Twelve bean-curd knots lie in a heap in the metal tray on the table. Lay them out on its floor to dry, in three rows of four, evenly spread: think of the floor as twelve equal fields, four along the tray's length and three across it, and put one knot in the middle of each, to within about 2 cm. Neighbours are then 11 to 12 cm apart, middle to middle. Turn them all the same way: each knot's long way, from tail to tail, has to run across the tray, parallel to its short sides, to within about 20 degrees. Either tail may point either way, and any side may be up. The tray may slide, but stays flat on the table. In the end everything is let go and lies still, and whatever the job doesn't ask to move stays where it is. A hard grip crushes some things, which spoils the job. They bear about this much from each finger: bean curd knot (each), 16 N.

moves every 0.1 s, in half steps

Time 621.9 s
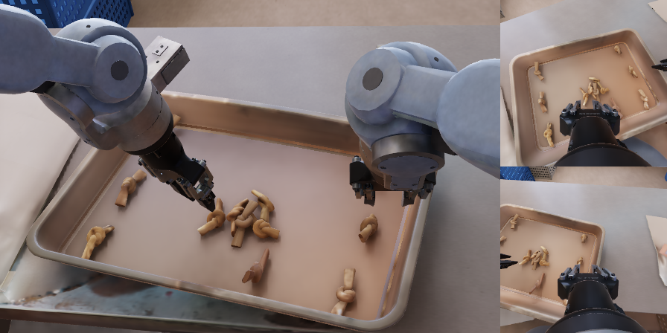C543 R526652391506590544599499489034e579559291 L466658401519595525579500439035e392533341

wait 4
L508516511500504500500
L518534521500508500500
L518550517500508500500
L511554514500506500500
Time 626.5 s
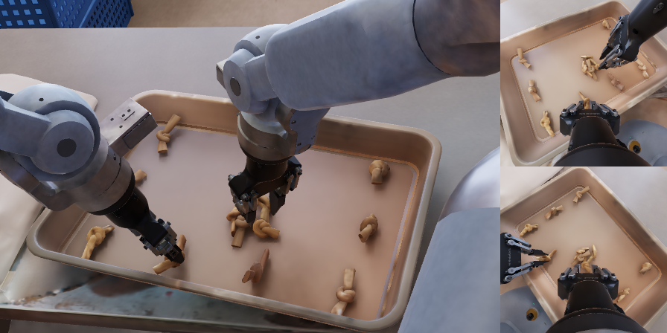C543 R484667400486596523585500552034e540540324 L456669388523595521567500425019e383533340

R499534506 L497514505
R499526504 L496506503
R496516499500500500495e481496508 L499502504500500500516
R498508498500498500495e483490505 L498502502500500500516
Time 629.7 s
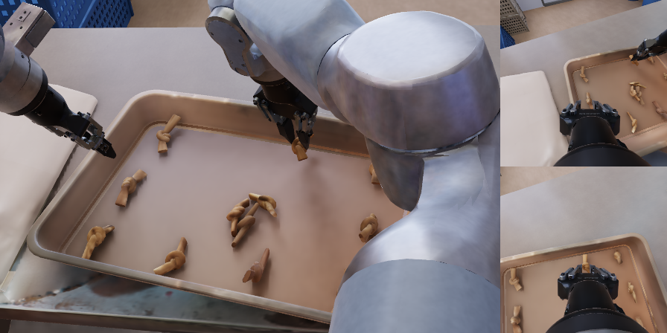C543 R501664433515596523584499446022e523572334 L429652426525590536582500443034e374530336

R504502497
hold
hold
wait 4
R502520500
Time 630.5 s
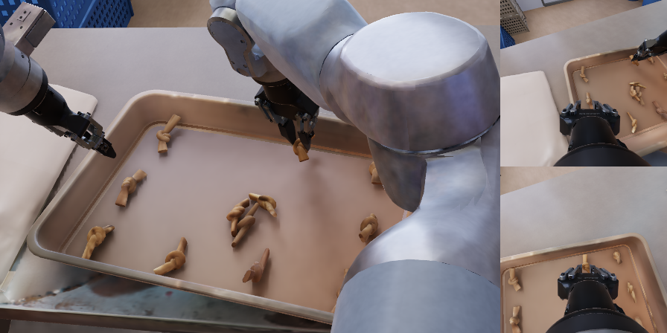C543 R501664433515596522584499446022e523573334 L429652426525590536582500443034e374530336

R504538499
R504540497
R502530500500498500500e497542495
R500514502500498500514e499534496 Le514490499
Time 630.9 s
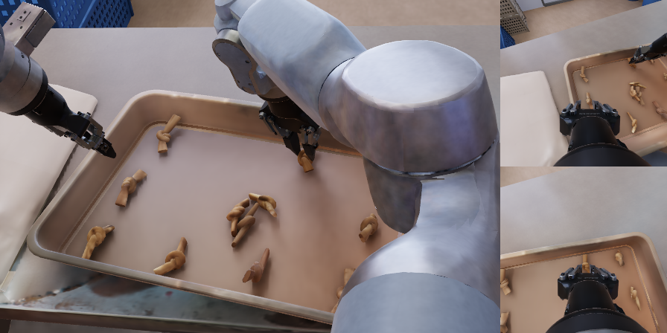C543 R502670433516596523585498447023e522577333 L429652426525590536582500443034e374530336

R493510495499502504513 Le514490499
R500500500500502500510
hold
hold
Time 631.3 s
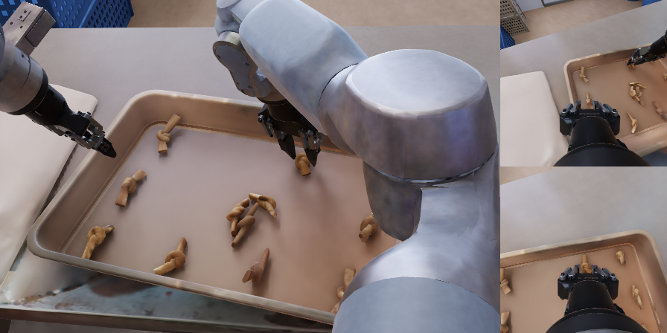C543 R502671433515596522585499447034e522579333 L429652426525590536582500443034e375529336

hold
hold
R500478500 L518504486498496500500
R500456500 L536506475496494501500
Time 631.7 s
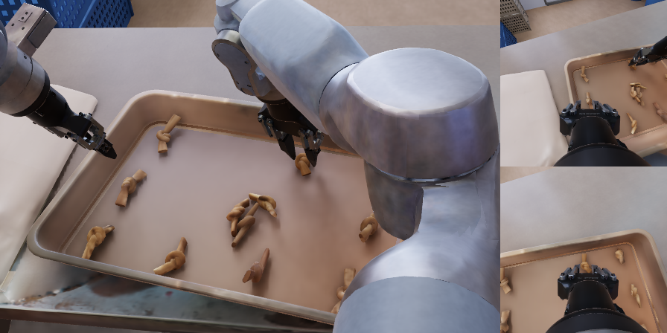C543 R502669432516596522584498447034e525578332 L430653425523590536583500445034e377528337

R513428481506490499500 L567510448492490502495
R526418456510478498500e624484459 L586512432491486504495
R540442423512470498500e653498431 L602516418491486504494
R531470400512466500500 L602516418489486504500
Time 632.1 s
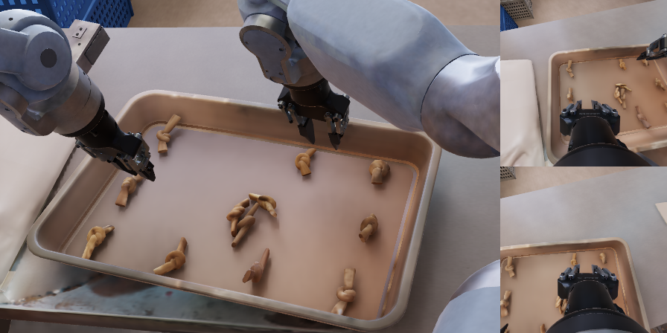C543 R511656422514594530591500458034e548575322 L447655412517593533590499456029e386527338

R539488386509464496500 L602518418489486504500e532528518
R539486386511464496500 L603516422491484506500e527544523
R539486390511466496500 L606520416488484502500
R538490393509466496500 L603516422488486502500
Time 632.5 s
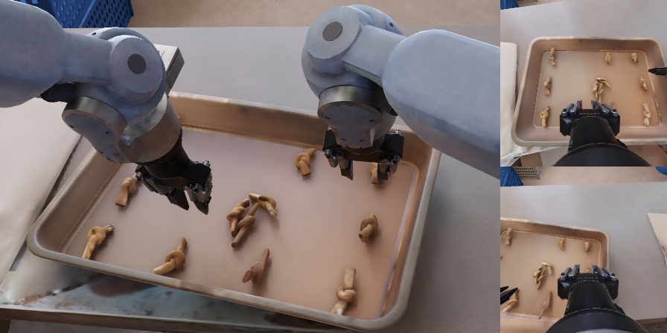C543 R522653401509591541598499480034e572573301 L466658397508596528594502467028e393535342

R523492420508474498500 L574514442492490500500e490604531
R517496442504486499500 L559512458493492495500
R502498471502492500500 L527506480
R500500490e505488493 L515502493e499518504
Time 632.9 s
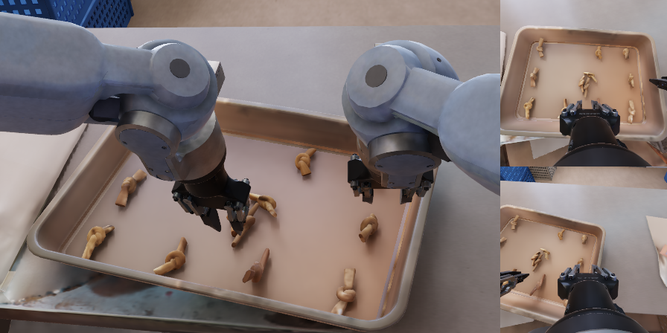C543 R525652391506589544599499489034e580571289 L475660390507597525596500472028e393547346

R495502497e500488502 L500500500e494512501
hold
hold
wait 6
L502498522502508500500
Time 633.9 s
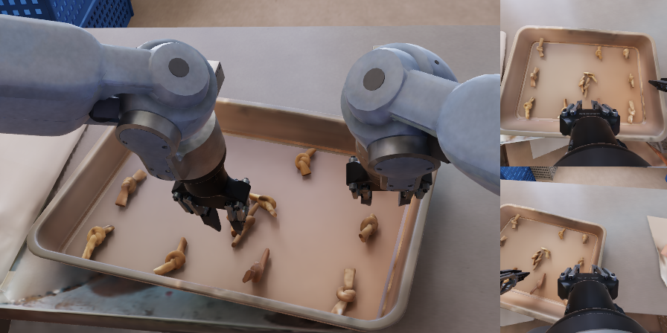C543 R525652391506589545599499490034e580570289 L475660391508596525595500470028e392549346

L507496544504514497500
L507494568507516496500e485540505
L505494576509520496500e485546505
L508506570507520495500
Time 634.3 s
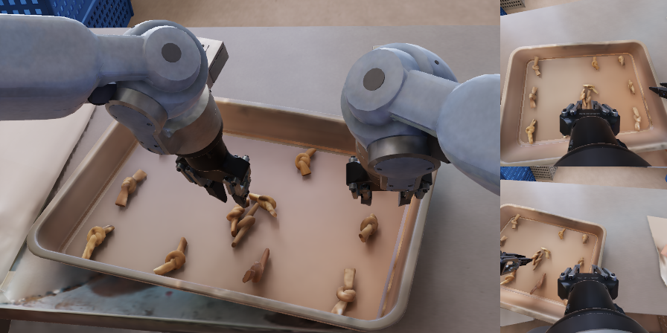C543 R525652391506589545599499490034e580570289 L476659401513595528591500458028e390554347

L507514568507520495500
L504534542505514497500
L500548520504508499500
L502534502e513504502
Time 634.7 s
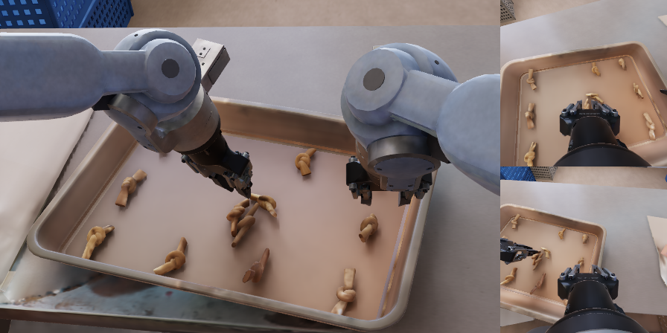C543 R525652391506589545599499490034e580570289 L478665411519593531585500448028e391559347

L500514500e510492500
L499498504
hold
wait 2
L502504502
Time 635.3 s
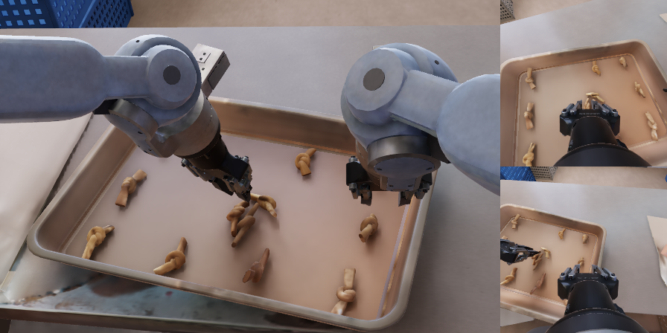C543 R525652391506589545599499490034e580570289 L477666411519593531585500447028e392558347

L502508502
L500510502
L498512500
L500512502e514490499
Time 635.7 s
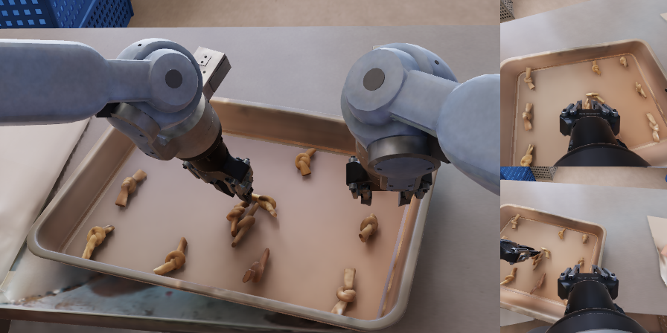C543 R525652391506589545599499490034e580570289 L478667411519593531585500448028e392559347

L500512502e516488501
L497508505
L497508505
L500508502
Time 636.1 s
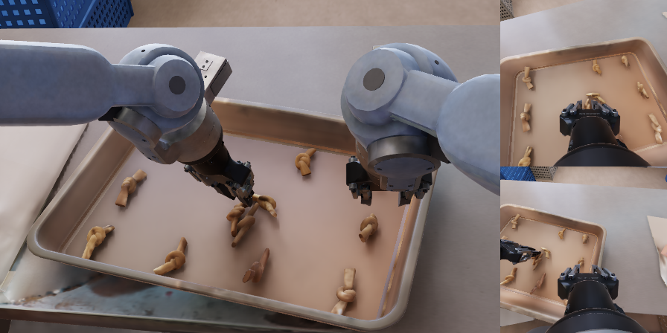C543 R525652391506589545599499490034e580570289 L478669412519593531585500448028e394558347

L497506496
L495504493
L492502491
L493500493e500486498
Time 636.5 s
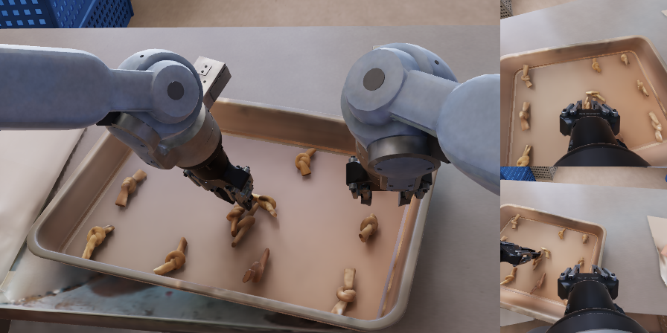C543 R525652391506589545599499490034e580570289 L477670410519593531585500448028e393557347

L493500493e500486498
L492500491
L494502489
L492502491
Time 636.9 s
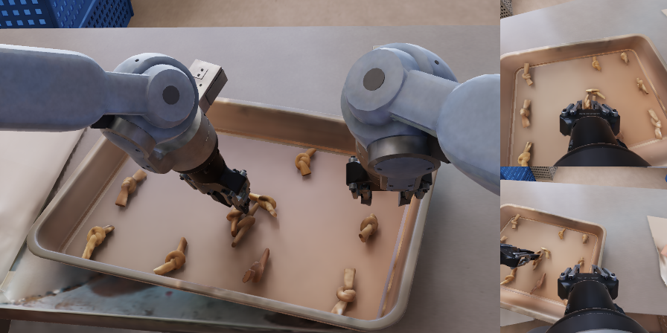C543 R525652391506589545599499490034e580570289 L476670409519593531585500447028e393556347

L495502495498500500495
L496500499498500500495
L496500503500498500494
L498500500500500500494
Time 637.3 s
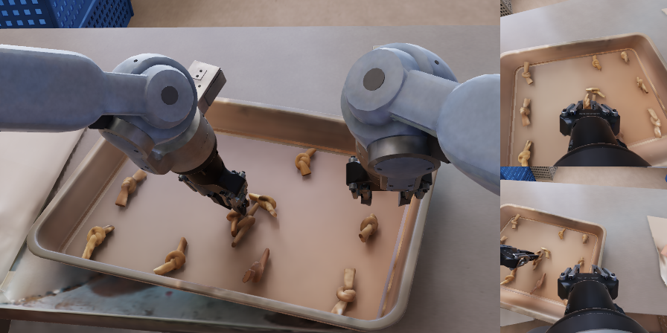C543 R525652391506589545599499490034e580570289 L476670408519593530585500448022e393556347

L498500500500500500494
L498500500500500500494
L496500501500500500494
L496500501500500500494
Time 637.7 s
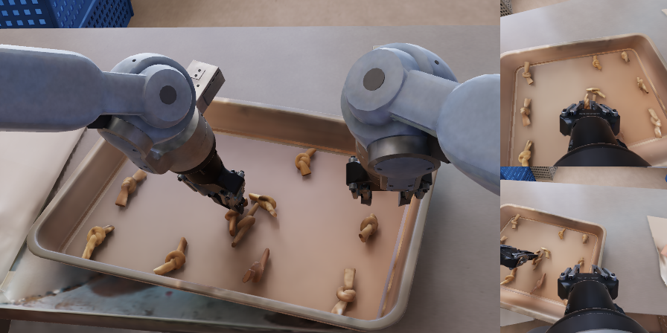C543 R525652391506589545599499490034e580570289 L476670408519593530585500448017e392556347

L500500500500500500495
L502500500500500500495
L502500500500500500507
hold
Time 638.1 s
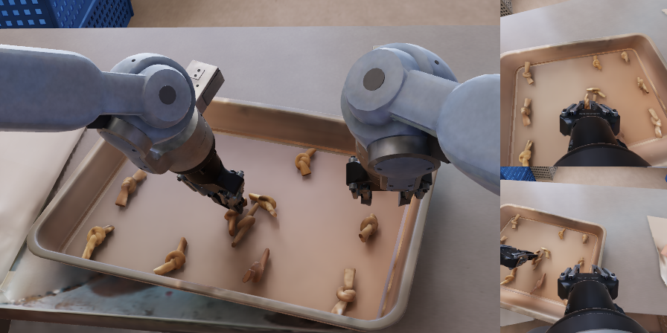C543 R525652391506589545599499490034e580570289 L476670408519593530585500448017e392555347

hold
hold
L500478500
L500456500
L500438539509498496500
